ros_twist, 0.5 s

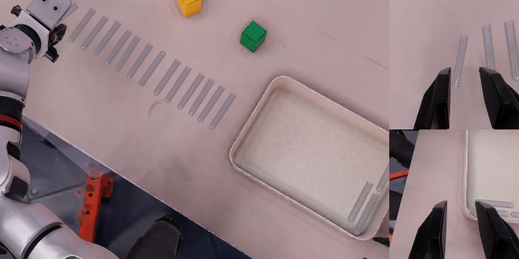R 230 -166 98, 6 76 -64, 99 4 13, 28. L 320 453 50, 67 15 -73, -9 -96 -28, 28. Camera 70 41 922, 22 13 -97, 49 -87 0

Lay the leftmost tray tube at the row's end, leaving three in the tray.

right_twist: {linear: {x: 0.000, y: 0.000, z: 0.000}, angular: {x: 0.00, y: 0.00, z: 0.00}}
right_gripper: {position: 0.028}
left_twist: {linear: {x: 0.004, y: 0.015, z: -0.040}, angular: {x: 0.15, y: 0.04, z: -0.04}}
left_gripper: {position: 0.028}
